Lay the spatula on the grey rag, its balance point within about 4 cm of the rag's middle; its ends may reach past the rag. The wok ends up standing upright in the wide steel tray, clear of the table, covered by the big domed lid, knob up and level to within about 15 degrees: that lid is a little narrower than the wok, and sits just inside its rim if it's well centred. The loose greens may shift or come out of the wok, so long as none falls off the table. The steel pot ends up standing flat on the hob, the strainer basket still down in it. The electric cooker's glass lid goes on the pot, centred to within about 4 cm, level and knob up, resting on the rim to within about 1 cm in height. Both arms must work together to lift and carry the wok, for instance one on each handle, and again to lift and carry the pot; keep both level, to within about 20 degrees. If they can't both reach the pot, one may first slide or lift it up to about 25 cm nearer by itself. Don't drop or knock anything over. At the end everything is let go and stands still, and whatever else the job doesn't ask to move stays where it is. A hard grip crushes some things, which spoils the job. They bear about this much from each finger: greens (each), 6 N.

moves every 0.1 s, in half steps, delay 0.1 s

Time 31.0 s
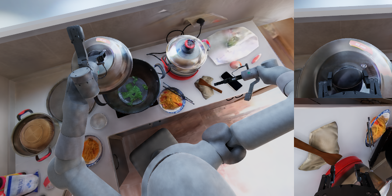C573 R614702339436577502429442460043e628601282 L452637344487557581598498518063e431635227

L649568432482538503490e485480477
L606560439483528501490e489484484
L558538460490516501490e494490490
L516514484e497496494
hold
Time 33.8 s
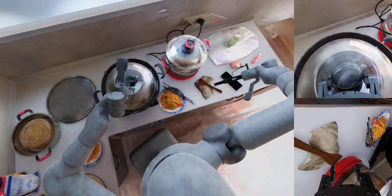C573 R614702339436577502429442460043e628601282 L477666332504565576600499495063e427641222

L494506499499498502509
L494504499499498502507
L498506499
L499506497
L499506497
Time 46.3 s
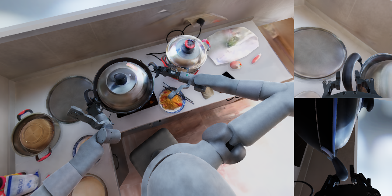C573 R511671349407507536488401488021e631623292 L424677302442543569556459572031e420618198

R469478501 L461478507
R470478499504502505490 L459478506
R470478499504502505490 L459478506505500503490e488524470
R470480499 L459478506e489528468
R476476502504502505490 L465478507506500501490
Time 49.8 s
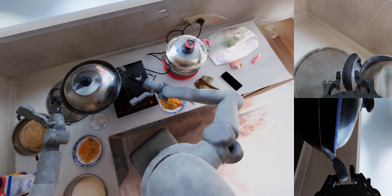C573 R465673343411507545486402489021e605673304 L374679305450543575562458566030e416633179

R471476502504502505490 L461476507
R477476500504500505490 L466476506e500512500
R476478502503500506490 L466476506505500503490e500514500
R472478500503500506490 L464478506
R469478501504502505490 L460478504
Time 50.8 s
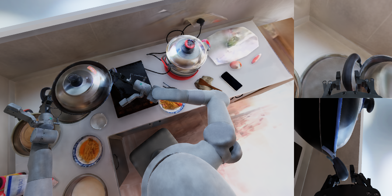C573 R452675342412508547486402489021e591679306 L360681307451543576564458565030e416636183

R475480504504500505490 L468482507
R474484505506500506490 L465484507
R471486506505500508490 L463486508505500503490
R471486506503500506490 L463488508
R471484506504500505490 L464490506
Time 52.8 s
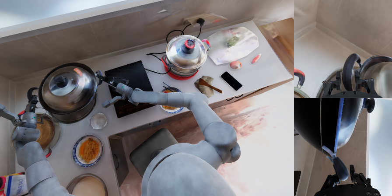C573 R428685343413508550485402490021e566684304 L334690310453542578566458563030e419644203

R482498494504500505490 L473508498
R482500492504500505490 L473508495503500502490
R483498493503500506490 L475506495
R487500495503500506490 L480508495
R492502498504500505490 L484512495
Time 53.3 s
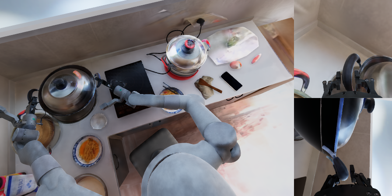C573 R424690341414506550486402489021e562685302 L331694309454541579567457561030e422649210

R497504498 L491514495
R502508497 L496516491
R505510499 L500514493
R506512501 L501514494
R507510504 L503512495
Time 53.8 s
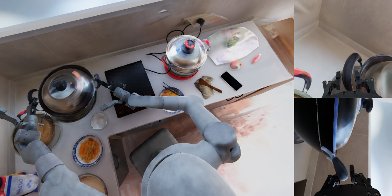C573 R424691340413504550488402487020e562686300 L330697309453540579567457561031e423651212

R507510504 L502510497
R506510506498502499524 L501508498498500499522
R506508506498502499524 L501504498498500499523
R506508506500502500520 L501504498500500500520
R502500504500500500505 L501504498500500500505
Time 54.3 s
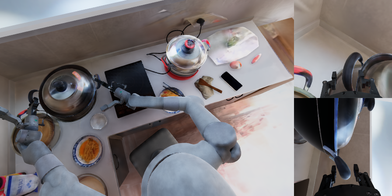C573 R424693340414504550488401488042e562687300 L330698308453540579566458561052e423651211

hold
L501504498
hold
R510496494 L506498490
R521496489 L511492481
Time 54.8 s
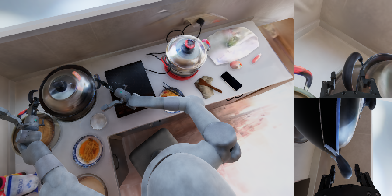C573 R425692340414504550488401488043e564687300 L331699308453541578566458562052e421650208

R527502486 L512480477
R526504483 L514480480
R526504483 L514480480
R516506489 L507486488
R525480482501500498513 L512464477496504500479
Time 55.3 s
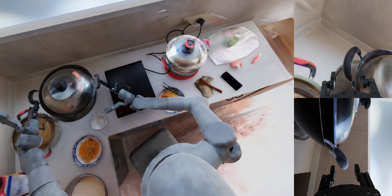C573 R431692337414504550488401488043e570687301 L334696302453541578566457562052e417645194

R540452472504500498513 L521440461488506500479
R540444472508496495508 L517428447482508499486
R530450476510494492500 L522436450476512497500
R519454483514494488500 L518442455475512499500
R513458487517494487500 L514446457476512497500
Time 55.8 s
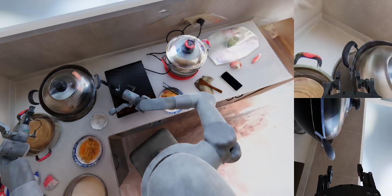C573 R439680331413507549482404481055e577682306 L339683290461556573571468563032e416635183

R506462490520492486500 L512456460476510497500
R500468493522492483500 L508460463478510498500
R498480496513496489500 L503474479488506500500
R498490499 L499486497
hold
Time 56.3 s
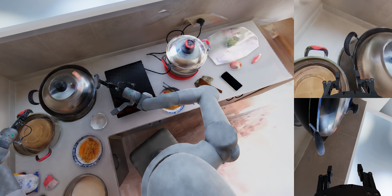C573 R440674330412509546474409468055e578675310 L341677283467567566574475562032e416628181

hold
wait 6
L517524499487504502500e501498505
L558582488456516507500e500496516
L598632467424532515500e502494529
L606636446410538523500e502492536
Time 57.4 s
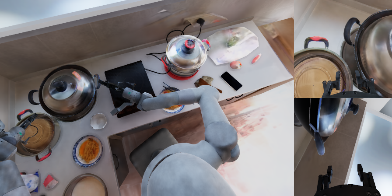C573 R440674330411510546474409468055e578675310 L351692279468583547582499558032e416628183

L582602437416536527500e503490534
L548556454446526521500e503494523
L519518483479512508500e501498510
L503502495
hold
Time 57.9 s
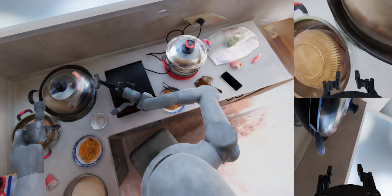C573 R440674330411510546474409468055e578675310 L362706270462591517588530536032e417627189

hold
hold
L496510502
L491520507
L490530508
L490532506
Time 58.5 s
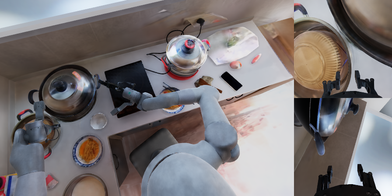C573 R440674330412510546474409468055e578675310 L361708271462591517588530536032e417627190

L491534504e504494525
L492532505e505492526
L492518502
L491518504
L491528504
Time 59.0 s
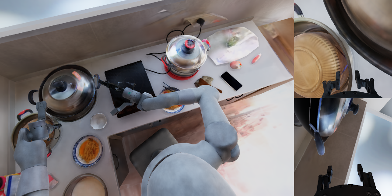C573 R440674330412510546474409468055e578675310 L359713272461591517588531536032e417627195

L491532504
L491530504
L492524502
L497514501499500502469
L501508498499500502469
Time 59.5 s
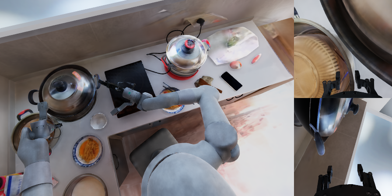C573 R440674330412510546474409468055e578675310 L356719273461590517588531536020e418630198

L504506500500500500480
L498504499500500500493
L498504499500500500493
L498504499500500500493
L503488495
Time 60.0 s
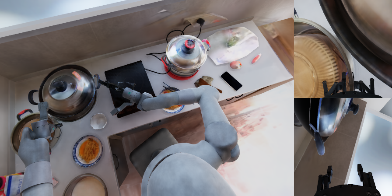C573 R440674330412510546474409468055e578675310 L356719273461591517588531536008e418629196

L508474491500504500493
L519452476499512502493
L522434467500520504493
L512450479502512504492
L497474498
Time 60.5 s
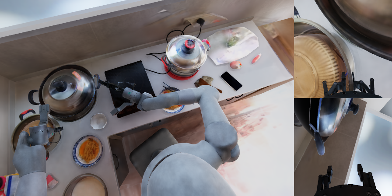C573 R440674330412510546474409468055e578675310 L362712267464591520591530527009e417625189

L494490503
L494490503
L492490505
L492490505
L494490503
L497494505
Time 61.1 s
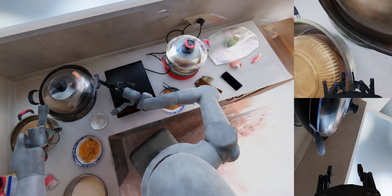C573 R440674330412510546474409468055e578675310 L362711267463591520591531528009e417624187

L498496503
hold
hold
hold
L514472488500510500492
L530446473500520500492
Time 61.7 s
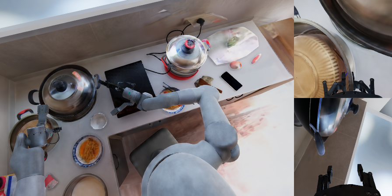C573 R440674330412510546474409468055e578675310 L363709267463591521592532524010e418623183

L540440456502524501491
L547448449501528503491
L553454445500532500491
L553454445500534500491
L552454447501534503491e524522405
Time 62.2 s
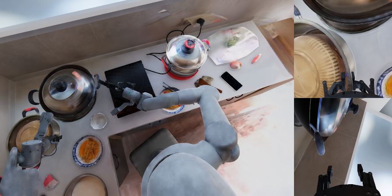C573 R440674330412510546474409468055e578675310 L374695255469590530594533498010e421619164

L554456453501536503491e523538409
L556458461503536499491
L555458470502536501491
L553460478499536502491
L552462487499538502490
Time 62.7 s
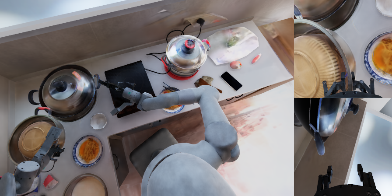C573 R440674330412510546474409468055e578675310 L387685245478590538587535466011e426626146

L550466495499538502490e508534479
L550468502499536502490e502528489
L532482505500520500490
L513498501
L503504499
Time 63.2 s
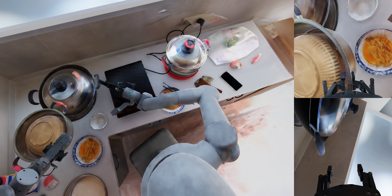C573 R440674330412510546474409468055e577675310 L396679244486590541576536447011e428630143

hold
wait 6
R479502485498494499500e485496503
R429508447493480496500e444486509
R372504394488464493500e397468513
R345494357489456491500e366446511
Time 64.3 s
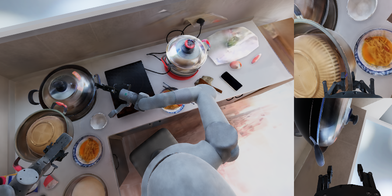C573 R427678319407516533474408471055e568671311 L396679244486590541577536447011e428630143

R351482347494456490500e362428502
R382478365499462490500e383426494
R428480413501476494500e426446491
R471488467503490499500e470476496
R493496491
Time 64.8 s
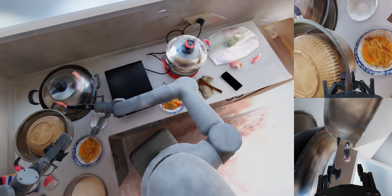C573 R403675293403523506476409467055e545659311 L396679244486590541577536447011e428630143

hold
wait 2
R487500499
R476502502
R470504499
R470504499
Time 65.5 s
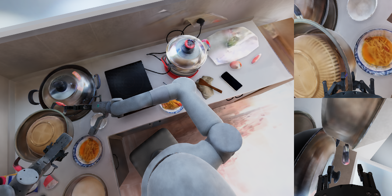C573 R399675294403523506476409467055e542659310 L396679244486590541577536447011e428630143

R475502499
R478502498
R478502498
R478502498
R479502499
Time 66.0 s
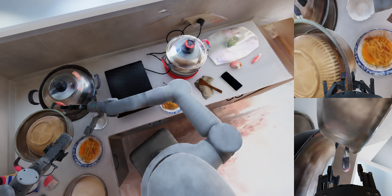C573 R393676294403523506476409467055e537659307 L396679244486590541577536447011e428630143

R480502498
R483502497
R486502496
R490502497
R496500495500498500460
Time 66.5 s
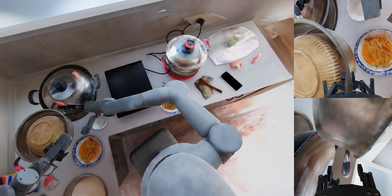C573 R390677294403523506476409467055e534659305 L396679244486590541577536447011e428630143

R498498496500498500460
R498498499500500500460
R500498500500500500476
R499498497500500500484
R499498497500500500484
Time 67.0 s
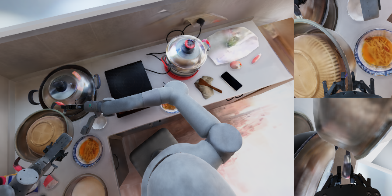C573 R390677294403523506476409466016e534658305 L396679244486590541577536447011e428630143

R499498497500500500484
R508478502 L509482505
R515456509 L516466512
R510462511 L511470513
R502484504 L503488506
Le498508499
Le498508499
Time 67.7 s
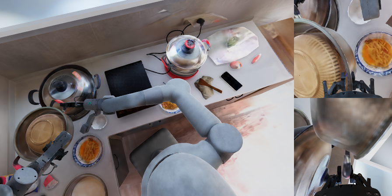C573 R391672296403523506476409466015e535656307 L398675246486590541577536447011e427628144

hold
hold
hold
hold
R521474512 L518476513502502501490
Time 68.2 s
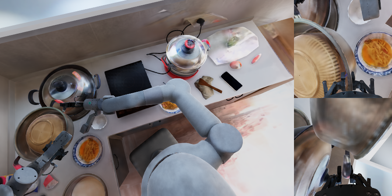C573 R391672296403523506476409466015e537655308 L398675246486590541577536447011e427628145

R540446526 L536452526
R550430534501502503490 L544438535502504504490
R550434534 L544440535
R551438532502504501490 L545442534502504501490
R551438532 L545442534
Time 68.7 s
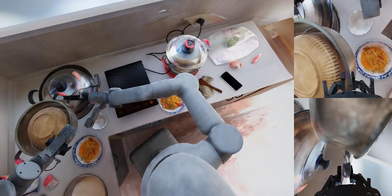C573 R402660303403523507475409467015e545652313 L407664252487590542576536446011e426622149

R552438533502502501490 L547442535502504501490e504444528
R552440533502502504490 L547444535e509440528
R553442532 L545444534
R555446533502502501490 L545446534501502503490
R558444536 L546446536
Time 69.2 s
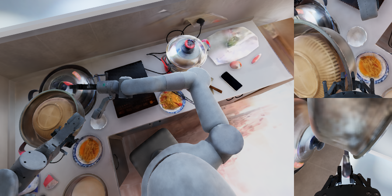C573 R417645312403522510476409466014e559646319 L422649262488590543574536444011e427608157

R559446535502504501490 L549448536502502504490
R545460526 L537464529
R529474517 L524476519e513470513
R522484510 L520484514e515474506
R522484510 L516482512
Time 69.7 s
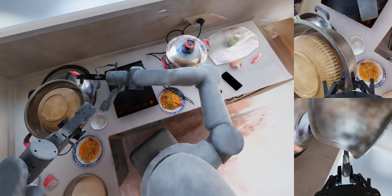C573 R427636318403522512475409466014e568643321 L431641268488589543573538443012e429600164

R522484510 L516482512
R522482513 L517482515502500501490
R521482512 L515482514
R523486512 L517484515
R525488513502502501490 L520488514
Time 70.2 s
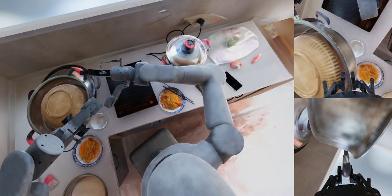C573 R432633321403522512476409466014e574642321 L436638271488589543573538443012e431596167

R525488513 L520488514503500499490e514480508
R525490513 L520488514e515480506
R525488513 L518486513
R525488513 L517486515
R525488513 L519486516
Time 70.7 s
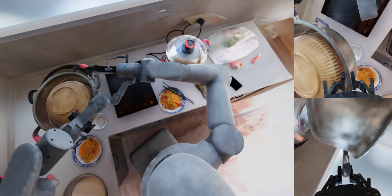C573 R439630324403521513476409466014e580641321 L442636274488589544572538442012e434592170

R521492512 L515490514502500501490
R523496512 L516494512
R526500511 L521498512
R528502512 L522500513
R528504512 L522502513e509488512
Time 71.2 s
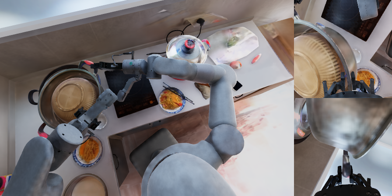C573 R445629327403521513476409465014e586641320 L448635276488589544572538442012e435590173

R528504512 L522502513e512486512
R529504510 L521502512
R529504510500502500490 L522502513
R523502509 L517500510
R519508507 L517504510e510490506
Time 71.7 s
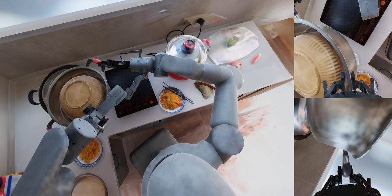C573 R451629329403521514475409465014e593641319 L454635279488589544572539443012e437587177

R523512509 L519510511502502501490e513488505
R524514510 L519512511
R524514510 L519510511
R524516510500502500490 L519512511
R524516510 L518512513e517484507
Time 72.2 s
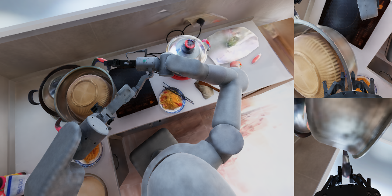C573 R457632332403521514475410465014e599642317 L460639281488589545571539442012e438585180

R524516510 L518512513e521480503
R521512508 L513508510502502501490
R520514509500502500490 L512510512
R521518512 L511512513
R523520512500504500490 L512514514500502500490e517486507
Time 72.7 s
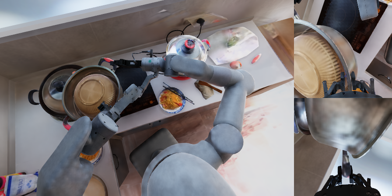C573 R463635334403520516475410465013e604642315 L465642284489588545571539441012e441583183

R523522512 L513514513500504500490e522482506
R522520510498504499490 L511512513
R521520512 L511514513502502501490
R522522513499504497490 L511514516
R519520511 L511512513
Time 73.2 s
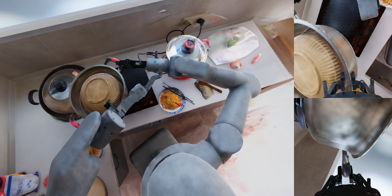C573 R468639337404521518474410466013e610642312 L469646287490589545569539439013e444581185

R519520511500504500490 L511512513503504499490e511492509
R520522514 L510514515e512492507
R520524514498504499490 L507514516502504501490
R520526514499506497490 L507516516
R521526515 L506518517500504500490
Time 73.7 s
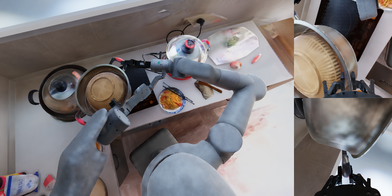C573 R473643340405521522473410467013e614642309 L472650290491588546567540437013e446580189

R522526513500504500490 L509518517
R521526515500506500490 L509516517501504498490
R518522513 L505512515
R516522512498504499490 L504512516503504499490
R517526515498506499490 L506516517502504501490
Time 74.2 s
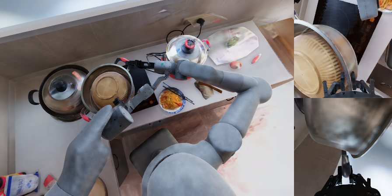C573 R477648343405520525472410468013e618641307 L475655292493588546565539435013e446580193

R519528516499506497490 L505518519502506501490e504500516
R520528514499506497490 L505518519
R520526514500506500490 L503516518501504498490
R520528514500506500490 L503518518501504498490
R520528514499506497490 L503518518501504498490
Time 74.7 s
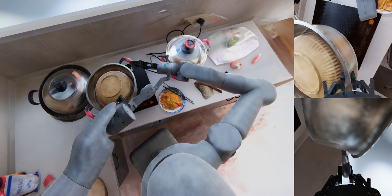C573 R482653346406520529471410469013e621641304 L477660296496588547562539432013e446581198

R516524512 L501514517502504501490
R515524514500506500490 L500514519502504501490
R517526515500506500490 L500516519502504501490
R518530513498506499490 L500520519501504498490
R517530515499506497490 L499520521501506498490
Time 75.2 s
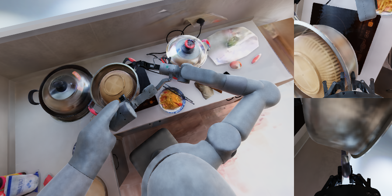C573 R485658349408520533469410470013e623640302 L479665299498588547558539429013e446583202

R517530515499506497490 L499520521501506498490
R517528515498506499490 L499518521502504501490
R519528516498508499490 L499518521502504501490
R516526512500506500490 L499516518
R516526512501506498490 L499516518501504498490
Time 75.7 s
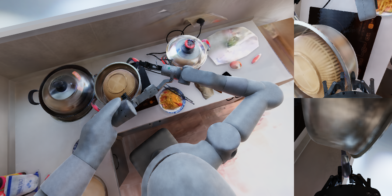C573 R489663352410520538468410472013e625640301 L480670302500588547555539426013e446585206

R515528514499506497490 L499518521501506498490
R515530514498506499490 L499520521
R516532512498506499490 L500522519502504501490
R518530513501506498490 L499520521503506499490
R518530513501506498490 L499520521503506499490
